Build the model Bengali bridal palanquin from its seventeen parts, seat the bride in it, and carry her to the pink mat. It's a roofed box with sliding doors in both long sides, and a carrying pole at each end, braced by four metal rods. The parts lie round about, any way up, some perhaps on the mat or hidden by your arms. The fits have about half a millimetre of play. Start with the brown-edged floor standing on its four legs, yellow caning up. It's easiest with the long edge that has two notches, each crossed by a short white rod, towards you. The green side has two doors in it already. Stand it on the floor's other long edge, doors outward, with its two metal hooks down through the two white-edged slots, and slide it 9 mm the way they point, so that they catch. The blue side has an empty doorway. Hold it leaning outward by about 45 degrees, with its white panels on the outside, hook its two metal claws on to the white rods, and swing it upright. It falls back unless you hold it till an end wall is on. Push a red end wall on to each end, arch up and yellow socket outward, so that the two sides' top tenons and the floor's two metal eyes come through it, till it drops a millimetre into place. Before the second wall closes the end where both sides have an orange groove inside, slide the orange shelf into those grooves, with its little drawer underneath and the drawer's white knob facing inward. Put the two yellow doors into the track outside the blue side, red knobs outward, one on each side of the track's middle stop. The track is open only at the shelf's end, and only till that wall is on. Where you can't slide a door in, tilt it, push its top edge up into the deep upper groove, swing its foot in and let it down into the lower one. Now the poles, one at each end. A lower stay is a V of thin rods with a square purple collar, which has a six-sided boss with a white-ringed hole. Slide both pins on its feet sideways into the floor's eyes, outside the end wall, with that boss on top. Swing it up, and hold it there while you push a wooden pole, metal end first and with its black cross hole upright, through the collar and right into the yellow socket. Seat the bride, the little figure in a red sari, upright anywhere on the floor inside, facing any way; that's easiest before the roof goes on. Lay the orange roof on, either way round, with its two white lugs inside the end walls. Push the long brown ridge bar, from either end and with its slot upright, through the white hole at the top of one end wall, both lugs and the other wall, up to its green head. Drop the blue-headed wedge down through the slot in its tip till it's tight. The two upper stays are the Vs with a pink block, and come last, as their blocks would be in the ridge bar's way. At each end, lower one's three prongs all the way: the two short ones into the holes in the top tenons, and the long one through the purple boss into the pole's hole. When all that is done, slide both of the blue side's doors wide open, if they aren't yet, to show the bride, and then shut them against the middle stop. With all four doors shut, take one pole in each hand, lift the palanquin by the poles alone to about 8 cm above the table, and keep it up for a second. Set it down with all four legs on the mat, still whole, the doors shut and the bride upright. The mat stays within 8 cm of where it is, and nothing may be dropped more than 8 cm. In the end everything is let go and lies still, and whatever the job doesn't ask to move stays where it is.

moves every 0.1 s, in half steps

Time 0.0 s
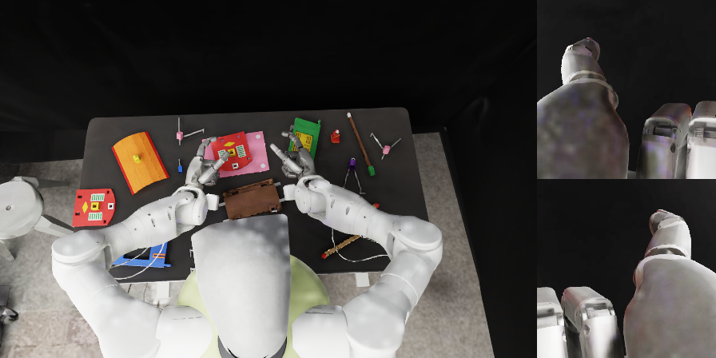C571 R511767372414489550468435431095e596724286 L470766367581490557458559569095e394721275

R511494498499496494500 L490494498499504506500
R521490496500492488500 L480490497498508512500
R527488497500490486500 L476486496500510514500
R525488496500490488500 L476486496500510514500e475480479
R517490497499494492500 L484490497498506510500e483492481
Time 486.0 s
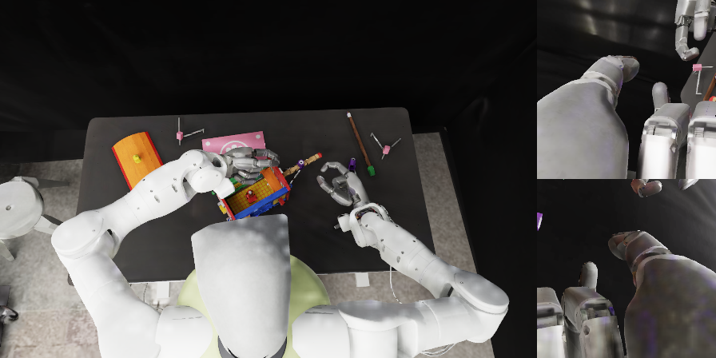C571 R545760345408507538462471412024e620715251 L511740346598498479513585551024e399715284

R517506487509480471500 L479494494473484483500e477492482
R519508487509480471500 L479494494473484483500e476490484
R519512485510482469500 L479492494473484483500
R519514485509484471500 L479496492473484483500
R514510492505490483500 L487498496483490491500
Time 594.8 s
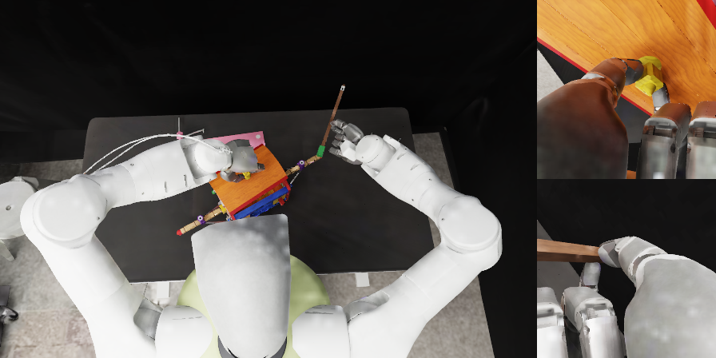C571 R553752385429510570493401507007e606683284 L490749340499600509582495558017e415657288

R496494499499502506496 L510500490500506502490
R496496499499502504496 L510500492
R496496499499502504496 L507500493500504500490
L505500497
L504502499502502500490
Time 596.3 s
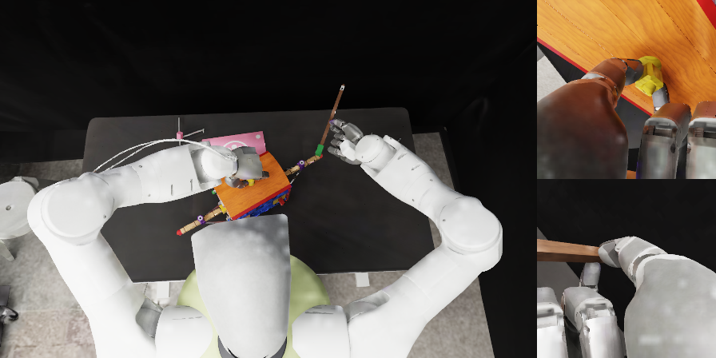C571 R553751384430508571497400508007e606683284 L493752337498600509585496553017e417658289

L504506501
L502502500
hold
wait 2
L500502502
L500506500
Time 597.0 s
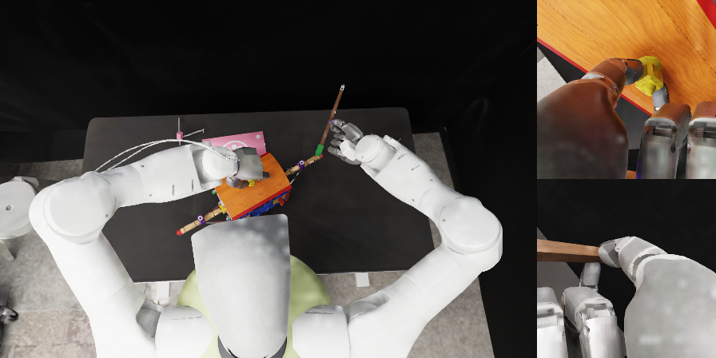C571 R553751384430508571497400508007e606683284 L493753337499600509585496552017e417658290

L502508500502502498490
L502506500
hold
L500504500
L500508500
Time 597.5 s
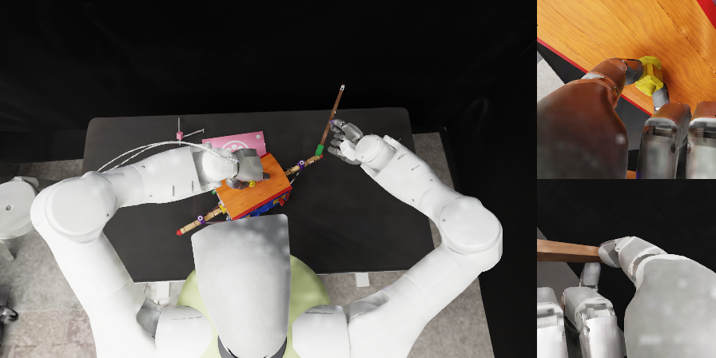C571 R553751384430508571497400508007e606683284 L493755337499599510586495552017e417659290

L500508500
L500506502
L500506502
L500506500
L502508500
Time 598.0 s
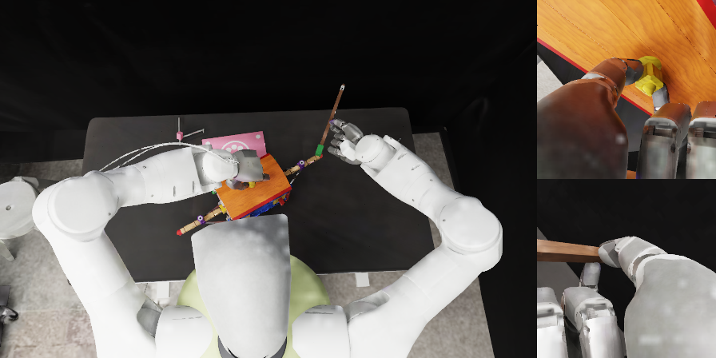C571 R553751384430508571497400508007e606683284 L493757337499599510586495552017e418660291

L502506500
L500506500
L500506500
L500506500
L500506502
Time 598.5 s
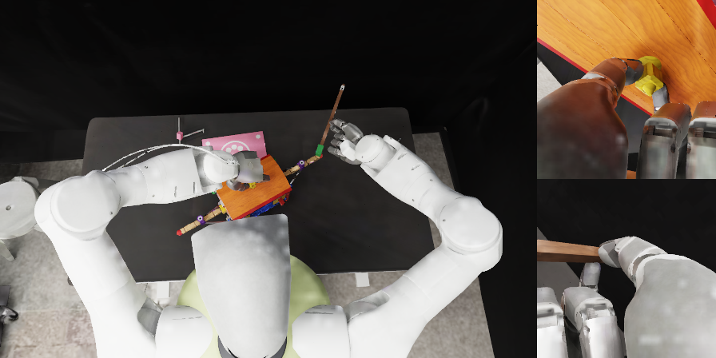C571 R553751384430508571497400508007e606683284 L493758337499599510586495552017e418661292

L500506502
L500506500
L500508500
L500506500
L500506500
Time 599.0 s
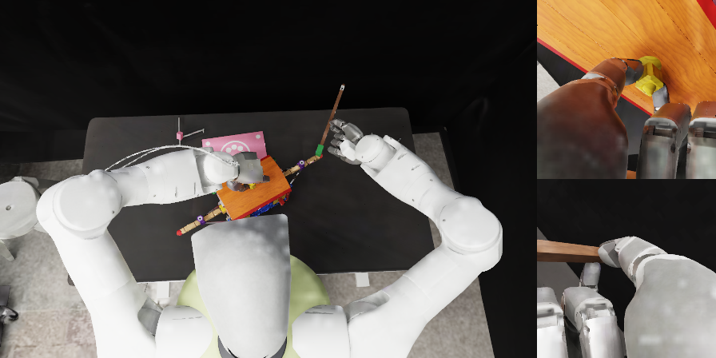C571 R553751384430508571497400508007e606683284 L493760337499599510586495552017e418661292

L500506502
L500506502
L500506500
L500506500
L500506500
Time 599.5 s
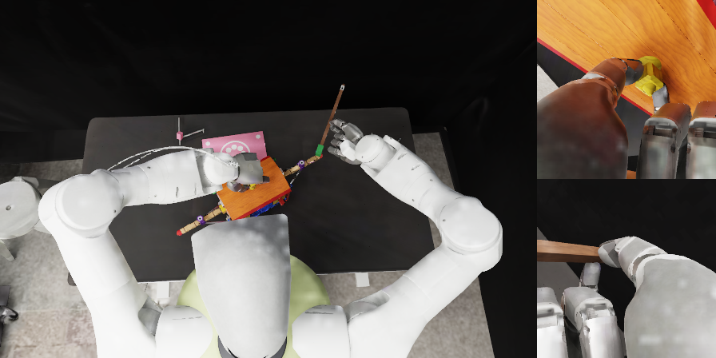C571 R553751384430508571497400508007e606683284 L493761337499599510586495552017e419662293

L500508500
L500506500
hold
L500500500
hold
L498498500
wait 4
L500498500500500500514
L500494498500500500514
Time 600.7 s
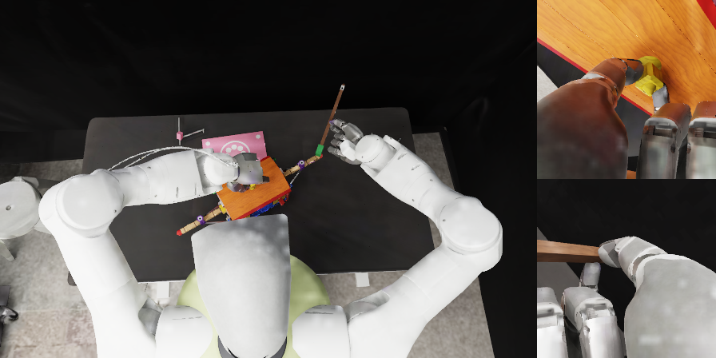C571 R553751384430508571497400508007e606683284 L493762337499599510586495552021e419662293

L500496498500500500511
hold
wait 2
L500488500
L500476498
L502470498
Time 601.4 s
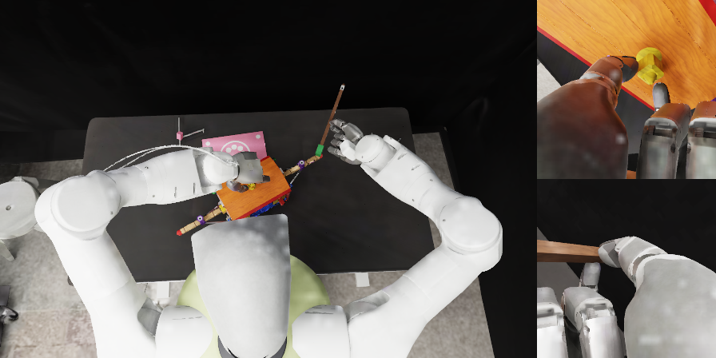C571 R553751384430508571497400508007e606683284 L493758337499599510586495552025e418661291

L500472498
L500474498
L500474502493494493500
L497474506484488485500
L497482506490492488500
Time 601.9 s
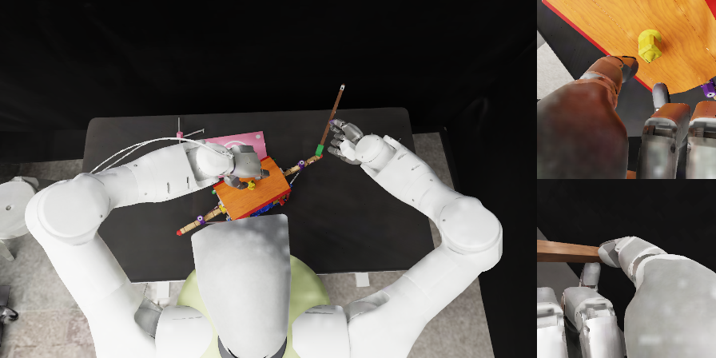C571 R553751384430508571497400508007e606683284 L493751337505600504583493556025e414660289

L497492508488490486500
L496494509480484478500
L494496513476482475500
L494496513478484478500
L496496511478484478500
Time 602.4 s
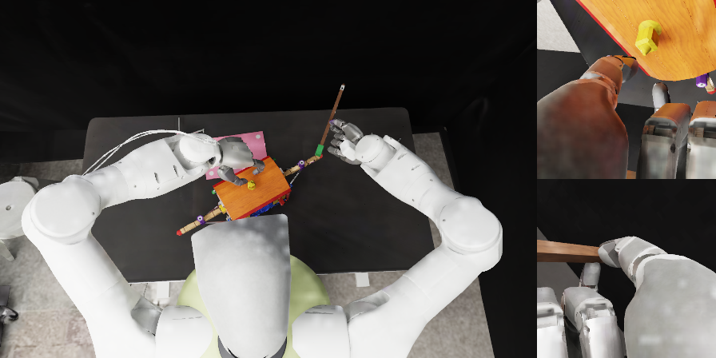C571 R553751384430508571497400508007e606683284 L492749340525596488572490569025e408666289

L496496511478484476500
L494496513478482476500
L494496513478482476500
L494496511478484478500
L494496511478484478500
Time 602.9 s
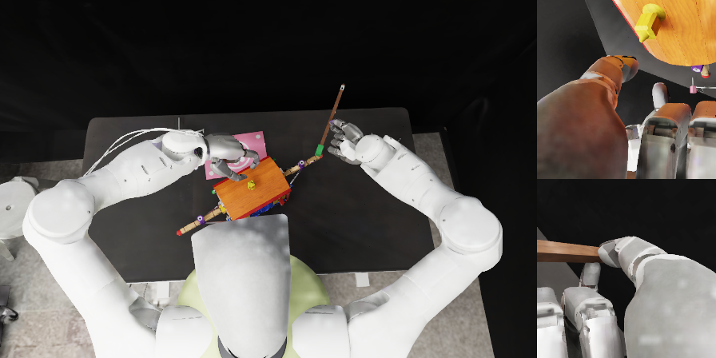C571 R553751384430508571497400508007e606683284 L491748343548584474558491581025e403675289

L494496511478482476500
L494496511478482476500e477544494
R490494498504500501496 L495498507484490485500e481536495
R480486498508500499496 L497500506491494492500
R476484500510502500496 L499498504493494493500
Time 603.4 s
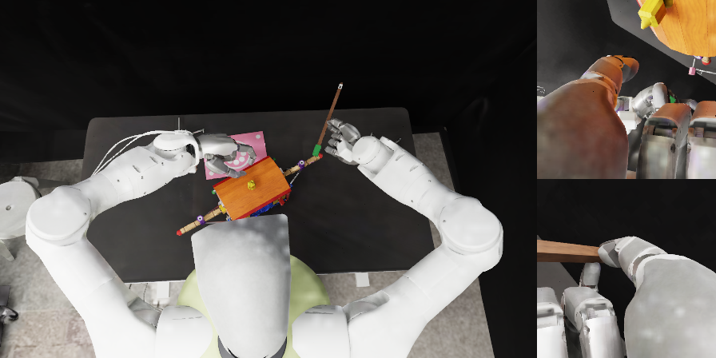C571 R551750384430506571497400505007e606683284 L490747345563572469548495588025e400682288

R476484500510502500496 L497500504493494493500
R476484500510500500496 L497500504495496493500
R478484500510500500496 L499498504495496493500
R476484500510500500496 L499498504493496495500e489524494
R484490499 L500500502494496497500e489524494
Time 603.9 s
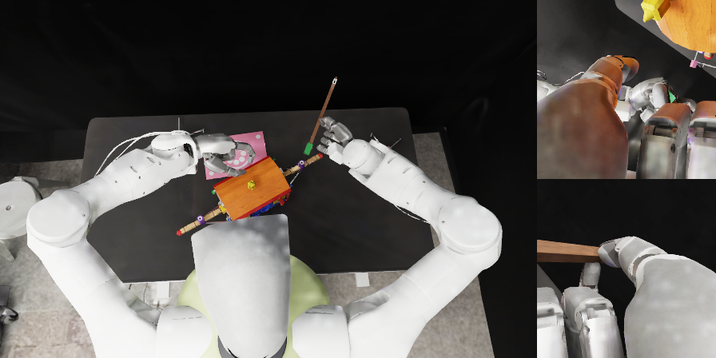C571 R544746384430499572497400495007e606683285 L490746346568566468544498590025e398686288

R486490500504500499496 L498502502497496495500
R480486498508500499496 L498500502495496493500
R476484500510500500496 L497500504493496493500
R476484500510500500496 L497498504493496495500
R476484500510500500496 L499498504493494495500
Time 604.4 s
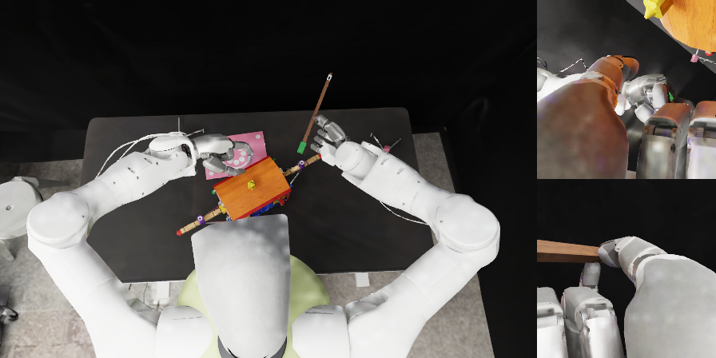C571 R539742384431494572496401487007e605683286 L489746347573560468540501592025e397688287

R476484500508500499496 L499500504495494493500e491524492
R476484498508502499496 L497500504495496493500e489526492
R486490500506502499496 L498502502494496497500
R486492500506500499496 L500500502495496495500
R480486500508500499496 L497498504495496493500
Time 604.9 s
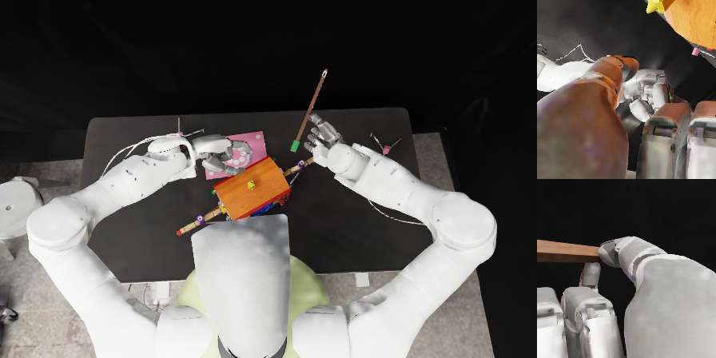C571 R534739384431490572495402481007e604683287 L489746347577555468537503593025e395692286

R474484499510500500496 L497500504495496493500
R476484498510500500496 L499500504493496495500
R476486498508500499496 L499498504493494495500
R476484500508500499496 L497498504493494493500e492524490
R476484500510500500496 L497500504495496493500e492528490
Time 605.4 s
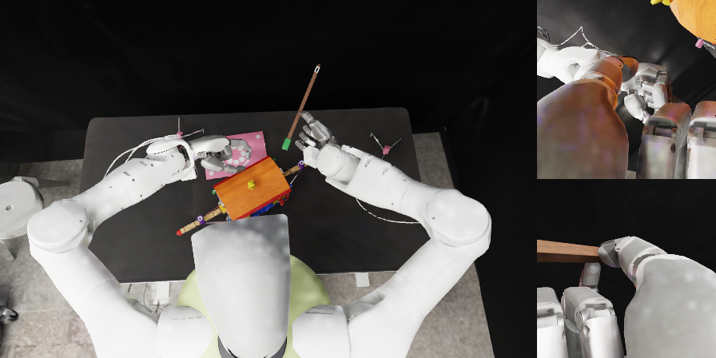C571 R527734383432483571495404472007e602684289 L489745348582547468533506594025e394695285

R486490500506500499496 L498504502
R484490499506500499496 L500500502496496497500
R478486500508500499496e497512506 L499498504493494495500
R476486498508500499496e495514507 L497500504493494493500
R478486498510500500496 L497500504493496493500
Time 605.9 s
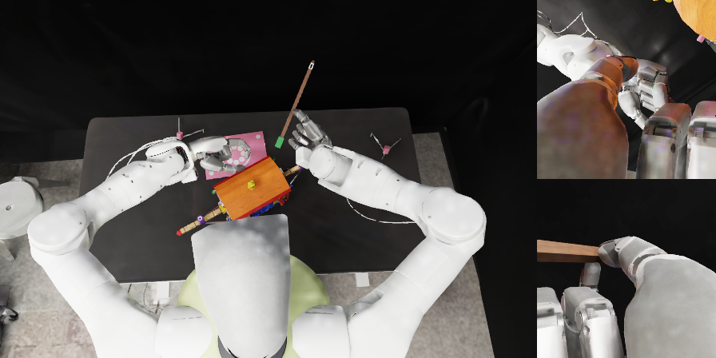C571 R522731383432478570494407465007e600685291 L488745349586542469529510595025e394698284

R476484500510500500496 L497500504493496493500
R476484500510500500496 L499500504493496493500e495520493
R476484500508500499496 L499498504495494493500e494522491
R484490499
R484490499506500499496e499518504 L498500502496498497500
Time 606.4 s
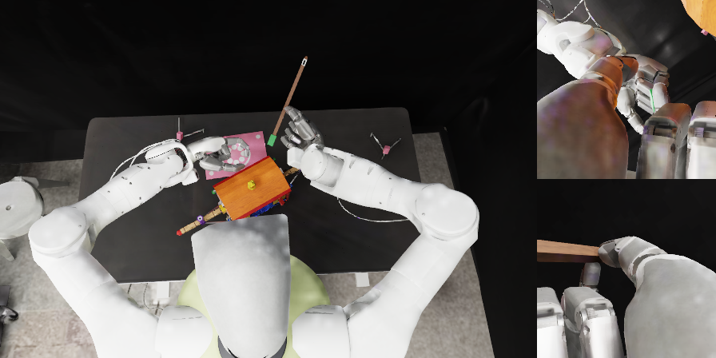C571 R517728383432473568494409458007e597686293 L488744350589536471526512596025e393701283

R480486498510502500496e497522506 L497500504493496495500
R478486498510502500496 L499500504493494493500
R476484500508500499496 L499500504493494493500
R476484500508500499496 L497500504493496495500
R476484500511500498496e493522507 L497500504495496495500e495518491
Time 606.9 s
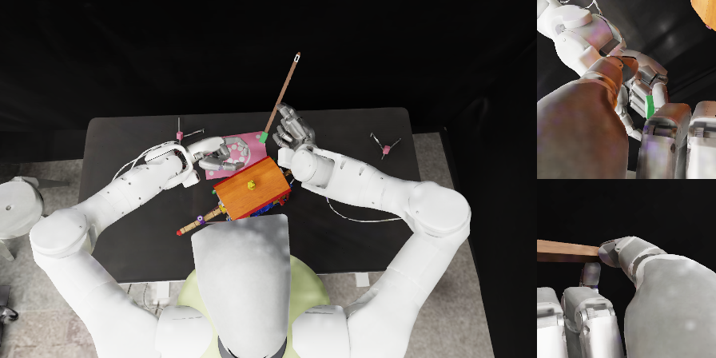C571 R511723383432468566493413450007e595689295 L488744351592529473523517596025e393703282

R476486500511500498496e495528505 L499498504495494493500e495522491
R488492500 L498502500495496495500
R484490497506500501496 L498500502494498497500
R480486498508500499496 L499500504495496495500
R476484500510500500496e491526506 L499500504495494493500
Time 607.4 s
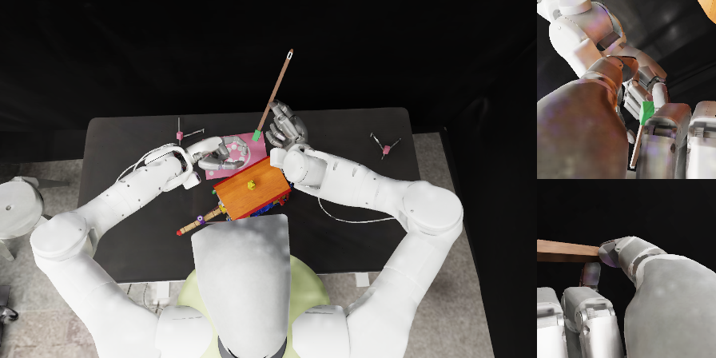C571 R506720383432463563492417444007e593693297 L488744352594523475520520596025e392706281

R476484500510500500496e491534505 L500500502493496493500
R476488498508502499496 L497498504493496493500
R476484500510502500496 L497498504493494493500
R478484500508500499496 L499500504495494495500e497516491
R486492500 Le497516491
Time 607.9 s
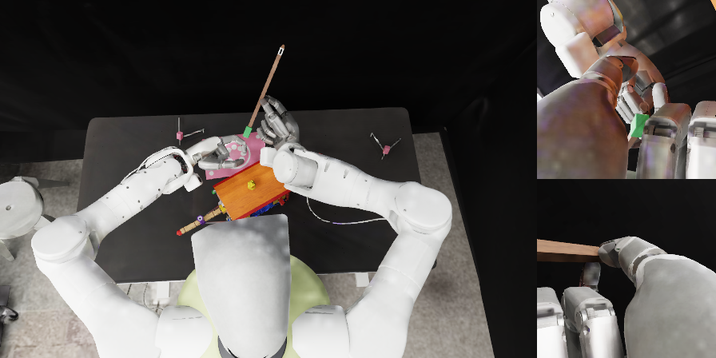C571 R500717382432459561491422438007e590699298 L487743353596516478518524595025e392708280

R494496499e501530496 L497500504488492488500
Re505536493 L494496509480486478500
L494498511478484478500
L496496511478484478500
L496496511478482478500
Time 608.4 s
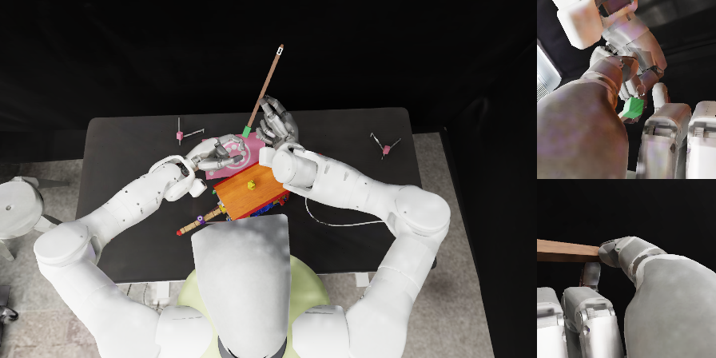C571 R500716382432459561491422438007e591704297 L486742355599494490511539591025e391713277

Re504536491 L494498511478482478500
Re504542489 L494498511478484478500
R504504501 L494498511478484478500
L497498508486490487500
L497500506488492488505
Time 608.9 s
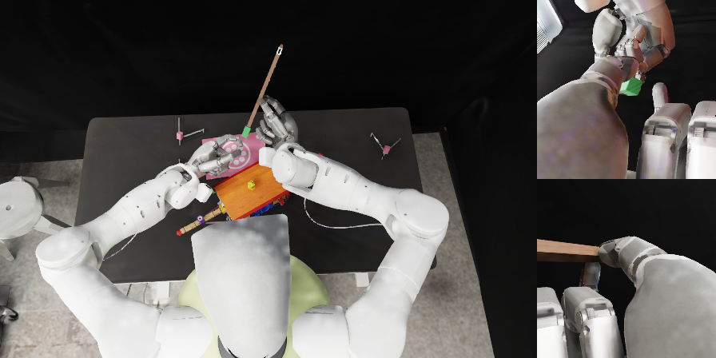C571 R500716382432459561492422438007e591708296 L485741358597476506508553585026e391716275

Re500540488 L497498508487488483505
Re500542488 L499498506486490487500
R502504500 L499498508488490488500
L497498508488490488500e502520488
L497498506488492488500e500520488
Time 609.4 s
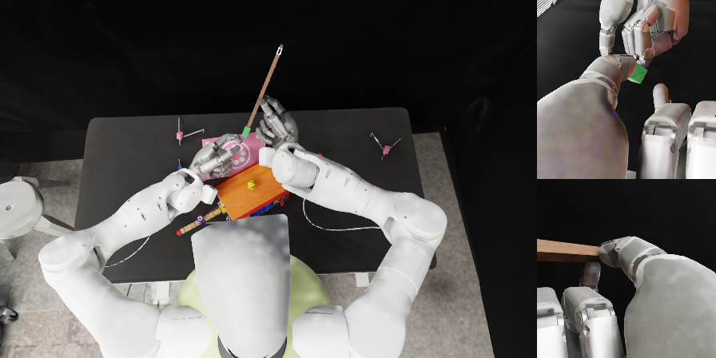C571 R500716382432459561491422438007e591711295 L484739360592466517508561579029e391719273

Re498532489 L497500504490492490500
Re498532489 L499500504490492490500
L497498506490492488500
L497498506490492488500
L499498506488492490500
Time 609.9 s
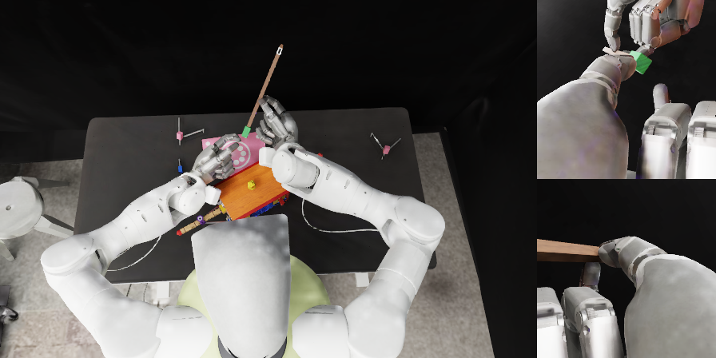C571 R500716382432459561492422438007e591715294 L483739361586458529509568572029e391722272

L499500504493494495500
Re497526491 L499500504493494493500
Re495526491 L497498506490492488500
L497498506490492488500
L499498506490492490500
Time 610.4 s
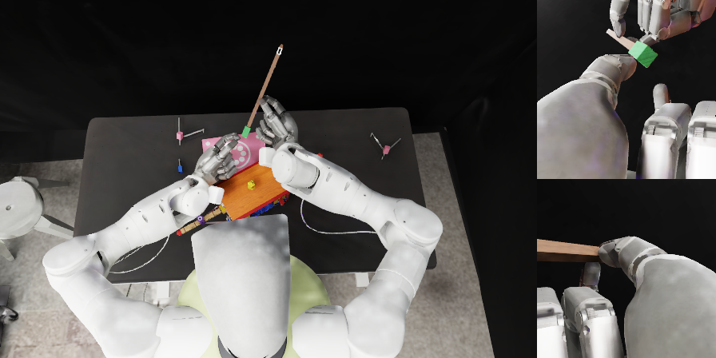C571 R500716382432459561491422438007e591718293 L483738363580454538510573567029e392723271

L500500502493496495500
Le501510494
Le501510494
hold
hold
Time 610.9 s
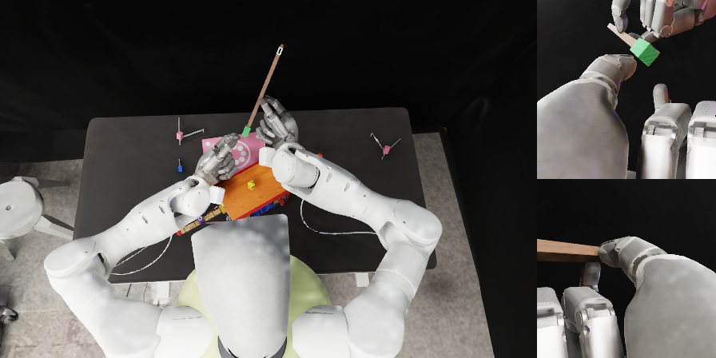C571 R500716382432459561491422438007e591719293 L482738363579453540511575566029e392725270

hold
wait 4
L510496500
L516492501
L516492501
L514492500
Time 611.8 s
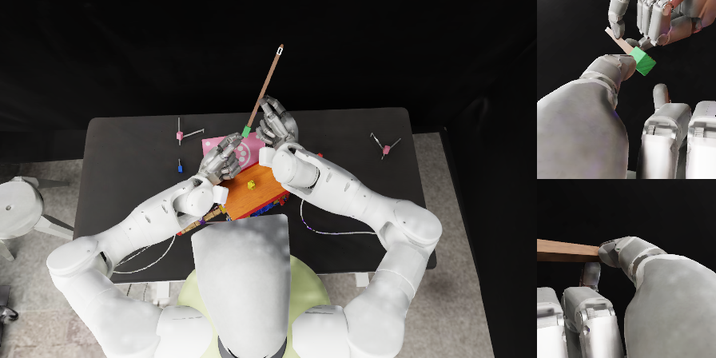C571 R500716382432459561491422438007e591719293 L485737363579453540511575566029e393725271

L514492500
L514494502
L512494502
L506496501
L509492504500500502500
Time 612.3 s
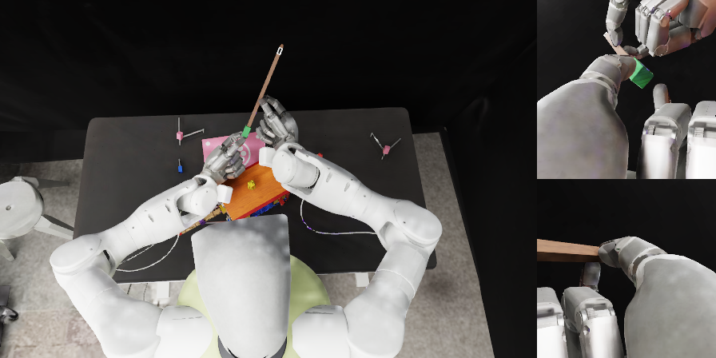C571 R500716382432459561491422438007e591719293 L488736363579454540511575566029e394726273

L515486509
L508482514
L499484518
L498490512500500500469
L500496502500502500469
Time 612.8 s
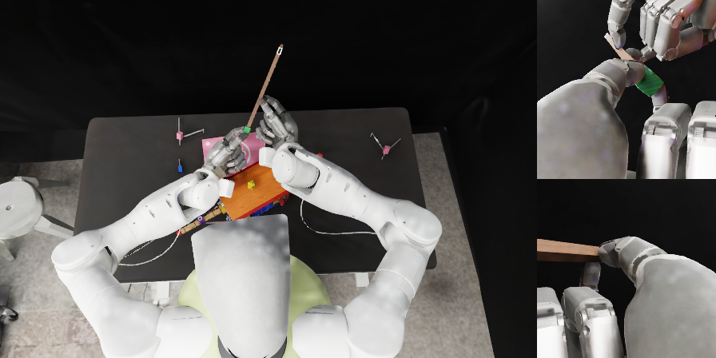C571 R500716382432459561491422438007e591719293 L490733366579454540510575565014e396725275

L500498500500502500489
L500498500500500500489
L500498500500500500489
hold
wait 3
R500500500502500500521
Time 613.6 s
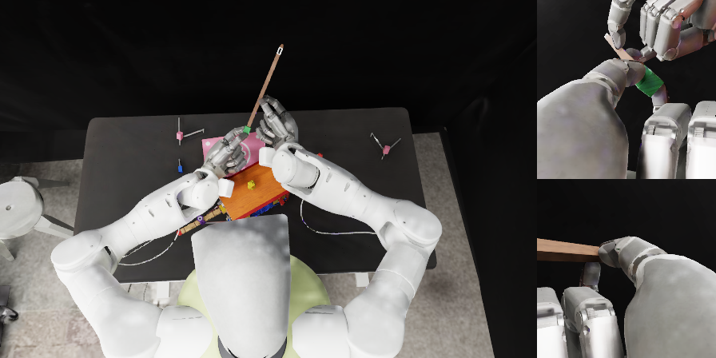C571 R500716382432458561491422437008e591719293 L490733366580455540510575565014e395725275

R500500500502500500521
R500502500500500500514
hold
hold
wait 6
R509504494
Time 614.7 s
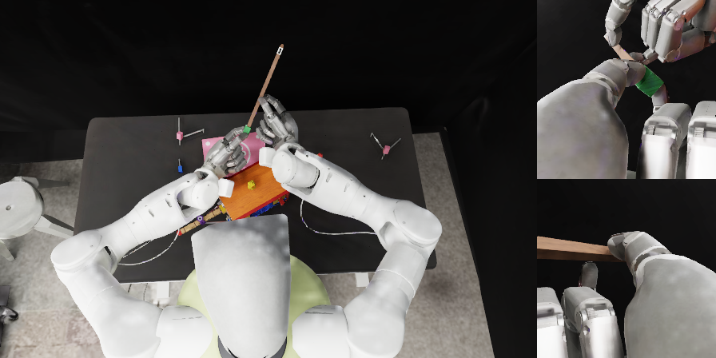C571 R500716382432458561491423437023e591719293 L490732366580454540510575565014e395724275

R517508487
R521512483
R521512483
R519510487e514518480
R516508491e509520481 L492502490498502500490
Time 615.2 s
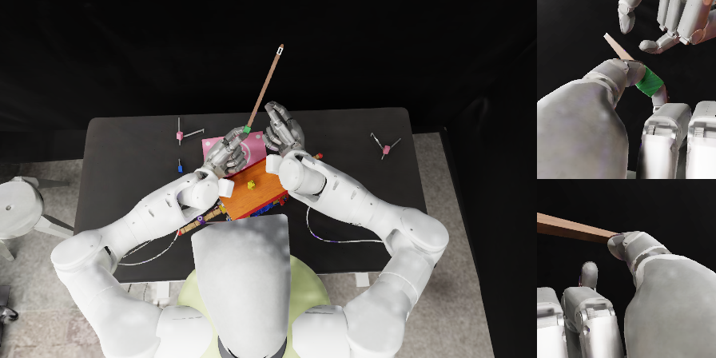C571 R505719378432458560492423437023e595721288 L489732366580454540511575565014e395724274

R516510491498502498500 L483502483496504501490
R516508491 L481504480495504503490
R517510493 L481504480495504503490
R517510493498500498500 L479504480494504501490
R516508491 L479504480494504501490
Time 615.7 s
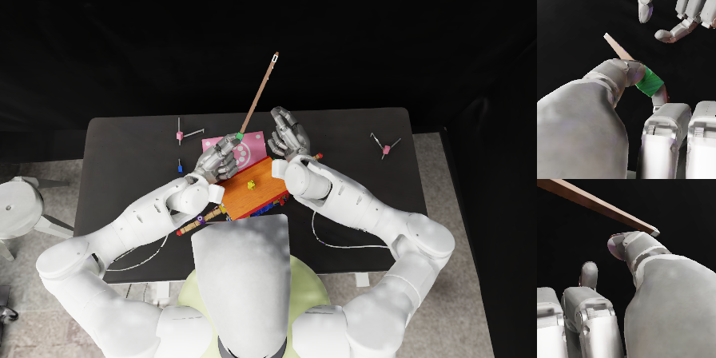C571 R509721376432460561490422438023e598722285 L484733361582458539511578561014e389721270

R516508491498502498500e509512481 L481504480495504503490
R513508494e505516485 L486504485
R516510499497502495500 L484502485496504501490
R520512502495502491500 L483502481496506501490
R522512502495502491500 L479504480495504503490
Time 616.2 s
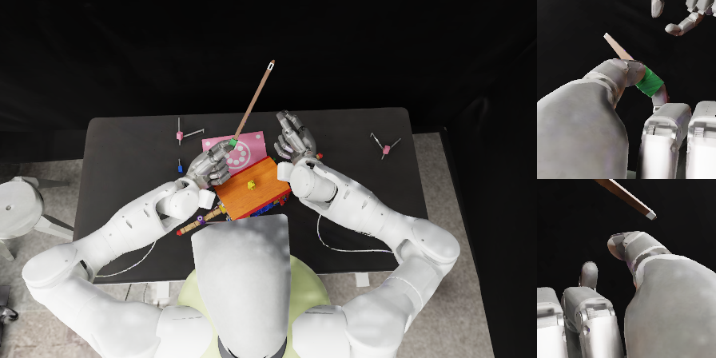C571 R513724375431465563486421440023e601722282 L480734356584461537512581558014e385717265

R522512500495502491500 L479504480495504503490
R522514500494502491500 L479504480496504501490
R522514502493504493500 L481504480494504501490
R522512502495504493500 L481504480493504503490
R516510501497502493500 L486502485
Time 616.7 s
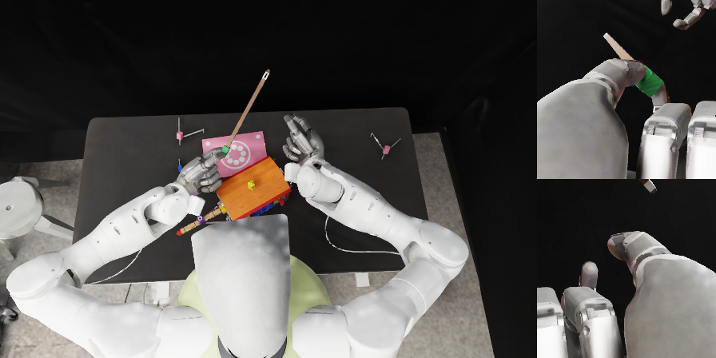C571 R518727375430472566479419445023e604719280 L474734352586464536512583554014e381713259

R518510501497502493500 L486502485498504502490
R520512500495502493500 L483504481496506501490
R522512500494502491500 L479504480493504503490
R522512502494502491500 L479504480493504503490
R522512502495504491500 L479504480495504503490
